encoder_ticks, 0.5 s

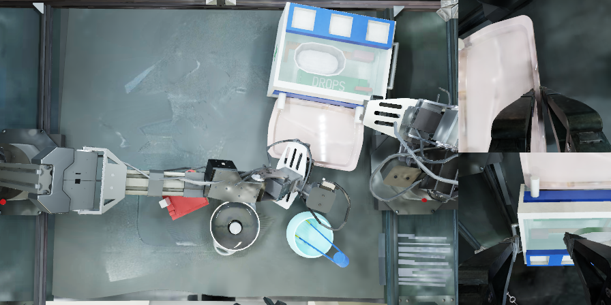R joints -21 -36 38 -15 85 -99, 121 -317 217, 27 -5 -96, 16 99 0, 49. L joints -3 46 -26 30 28 -4, 18 -213 64, 20 -69 -70, -88 19 -43, 3. Camera 1 -1 861, 6 -3 -100, 0 -100 3
1814,1633,2479,1877,3017,919,49,2016,2574,1755,2390,2372,2008,3

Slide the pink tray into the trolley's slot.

1814,1633,2479,1877,3017,919,50,2039,2581,1752,2367,2367,2043,0
